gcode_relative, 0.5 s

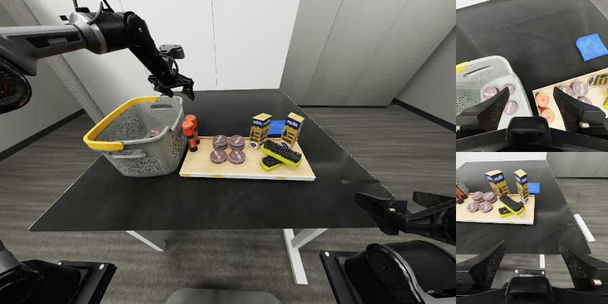R 90 -338 202, 78 -2 -63, -2 -100 1, 106. L 508 135 251, 53 -21 -83, -36 -93 0, 88. Camera -22 -24 439, 73 -2 -68, -4 -100 -1

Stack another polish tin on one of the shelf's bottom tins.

T2 G91 G1 X47.2 Y120.9 Z-0.9 A-0.3 B-2.2 C22.1 S91.1
